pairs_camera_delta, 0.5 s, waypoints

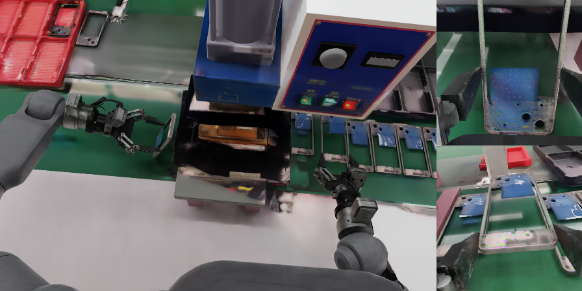R 324 29 891, 8 -69 72, 100 7 -4, 77. L -156 -22 888, 94 23 24, -11 90 -42, 76. Camera 878, 0 -42 -91

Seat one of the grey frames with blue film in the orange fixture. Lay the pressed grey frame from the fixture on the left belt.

R: position x=+0 y=+0 z=+0 rotation rx=+0.0 ry=+0.0 rz=+0.0 grip=-13 | L: position x=-17 y=-7 z=-5 rotation rx=+0.3 ry=+0.0 rz=-0.4 grip=-13
